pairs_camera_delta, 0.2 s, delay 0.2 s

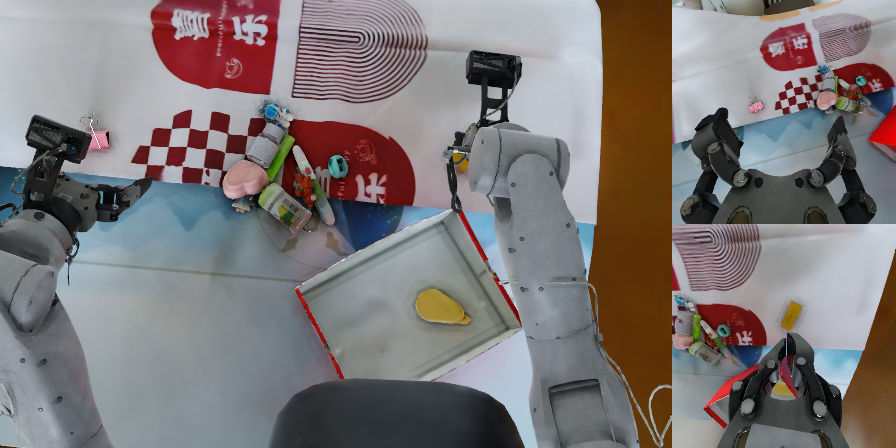R 203 -122 1178, -2 -23 97, 99 10 4, 0. L -308 -81 1098, 25 -62 74, 94 33 -5, 121. Camera 1287, 0 -19 -98

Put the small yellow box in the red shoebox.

R: position x=+2 y=-2 z=+26 rotation rx=-1.7 ry=-1.1 rz=-16.2 grip=+70
